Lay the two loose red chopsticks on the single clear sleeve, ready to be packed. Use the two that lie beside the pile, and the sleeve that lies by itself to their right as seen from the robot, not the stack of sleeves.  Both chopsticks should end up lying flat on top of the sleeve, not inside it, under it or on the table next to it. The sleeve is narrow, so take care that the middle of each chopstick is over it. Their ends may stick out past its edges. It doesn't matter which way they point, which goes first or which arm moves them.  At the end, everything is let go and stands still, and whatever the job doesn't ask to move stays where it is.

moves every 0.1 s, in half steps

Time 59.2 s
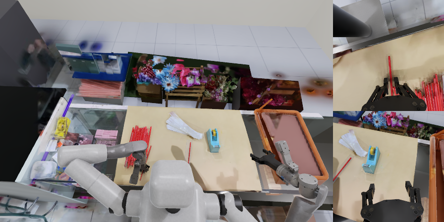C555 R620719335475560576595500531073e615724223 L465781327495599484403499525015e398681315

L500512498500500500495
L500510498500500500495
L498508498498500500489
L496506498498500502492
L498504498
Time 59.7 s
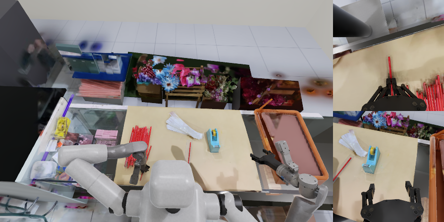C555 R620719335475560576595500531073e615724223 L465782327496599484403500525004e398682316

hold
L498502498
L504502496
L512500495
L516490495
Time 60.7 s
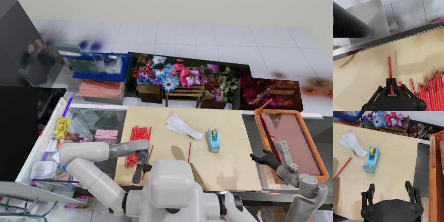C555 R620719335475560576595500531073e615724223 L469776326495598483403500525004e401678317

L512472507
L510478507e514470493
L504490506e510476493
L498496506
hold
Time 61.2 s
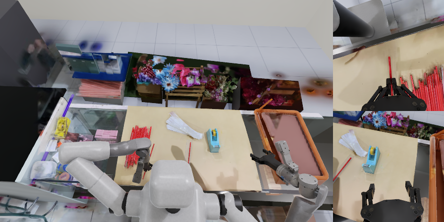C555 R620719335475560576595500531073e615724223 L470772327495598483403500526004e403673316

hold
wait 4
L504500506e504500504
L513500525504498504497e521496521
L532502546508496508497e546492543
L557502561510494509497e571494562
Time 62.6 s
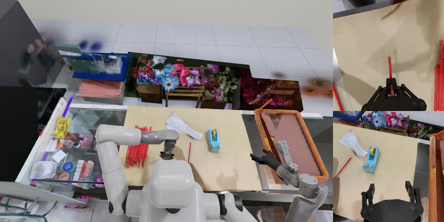C555 R620719335475560576595500531073e615724223 L506774343490599491402492519004e437677339

L662510463491498489497e616552542
L641506452489498489497e599550527
L609504454490498491497e575542516
L568502466492500494497e548528509
L529500484e520514503
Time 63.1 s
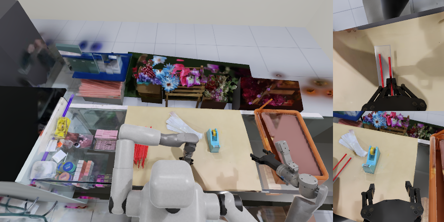C555 R620719335475560576595500531073e615724223 L532775334496599484402500519004e456686344

L506500496
hold
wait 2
L502512498
L500520498
L498522498e517478491
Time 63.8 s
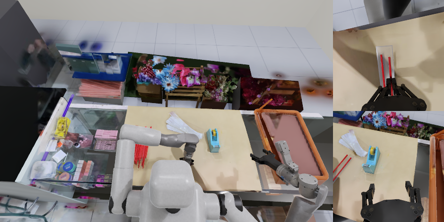C555 R620719335475560576595500531073e615724223 L533777334498598483402501518004e457687345

L498522498e521470487
L494520504
L496516502
L498512500
L500512498e512490495
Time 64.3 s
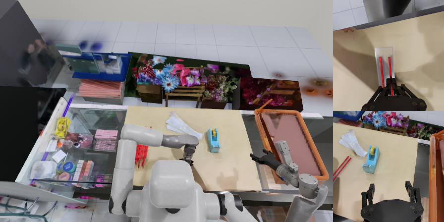C555 R620719335475560576595500531073e615724223 L533781334497598483402500518004e460684343

L500510498500500502514e512488495
L498502504502500502506
hold
hold
hold
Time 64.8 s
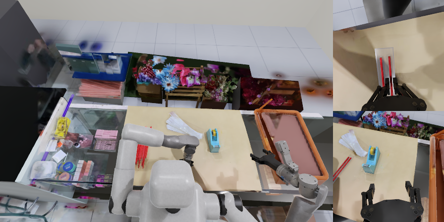C555 R620719335475560576595500531073e615724223 L533782333497598483402500518009e461683343

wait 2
L498490500
L498478500
L502476498
L500474498500500498537
L496472498500500500537e497470486
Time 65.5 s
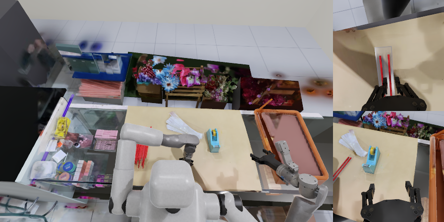C555 R620719335475560576595500531073e615724223 L532777334496599483402499518029e460680342

L496476500500500500526e499468484
L496488502500502500507
L498496498
hold
hold
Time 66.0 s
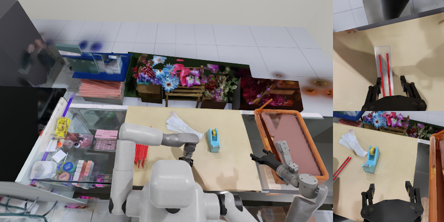C555 R620719335475560576595500531073e615724223 L532775334496599483402500519045e459676340

hold
L487466509e484480491
L467400526e453446473
L464380532e446438467
L485430521e469464478
L498480508
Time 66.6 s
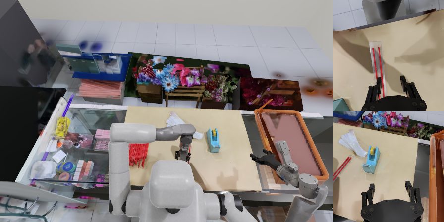C555 R620719335475560576595500531073e615724223 L526759338496598483402499519045e452668336

hold
hold
hold
hold
hold
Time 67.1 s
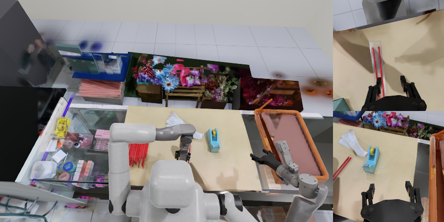C555 R620719335475560576595500531073e615724223 L526758338496598483402499519045e452668335

hold
hold
hold
hold
hold
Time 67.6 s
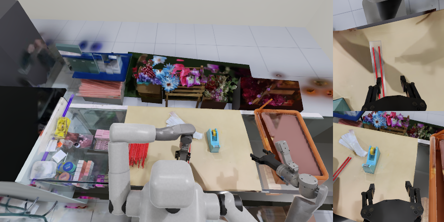C555 R620719335475560576595500531073e615724223 L526758338496598483402500519045e452668335

hold
hold
hold
hold
hold
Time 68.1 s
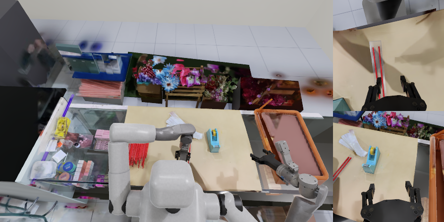C555 R620719335475560576595500531073e615724223 L526758338496598483402500519045e452668335

done
